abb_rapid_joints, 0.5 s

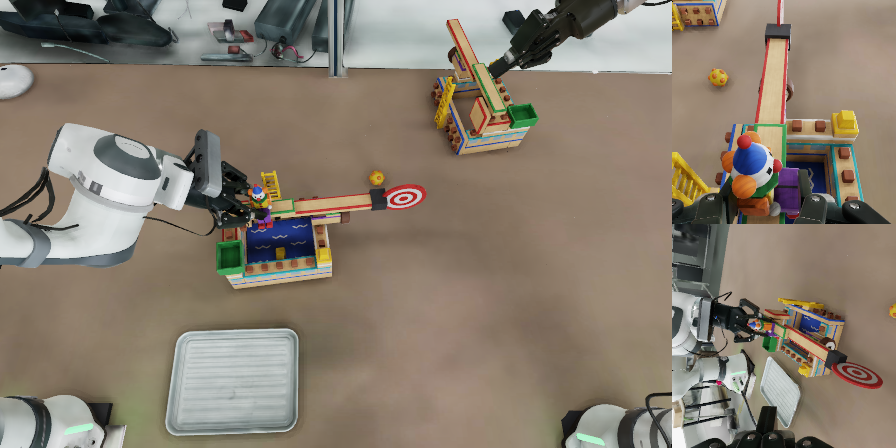R joints 22 14 -20 -94 56 85 -32, 545 -259 420, -28 76 -58, 31 -50 -81, 0. L joints -49 4 14 -141 -92 148 126, 419 155 179, 11 -72 -69, -99 -17 2, 43. Camera 11 -1 904, 45 0 -89, 2 -100 1
T_ROB_R: MoveAbsJ [21.5,14.3,-19.8,-94.4,56.2,84.9,-31.9], vmax, fine, tool0;
T_ROB_R: g_MoveTo 0.0;
T_ROB_L: MoveAbsJ [-49.0,4.0,13.6,-141.2,-91.5,147.6,126.3], vmax, fine, tool0;
T_ROB_L: g_MoveTo 42.7;

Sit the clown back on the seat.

T_ROB_R: g_MoveTo 0.2;
T_ROB_L: MoveAbsJ [-49.2,4.5,14.1,-140.8,-91.5,147.0,126.4], vmax, fine, tool0;
T_ROB_L: g_MoveTo 2.5;
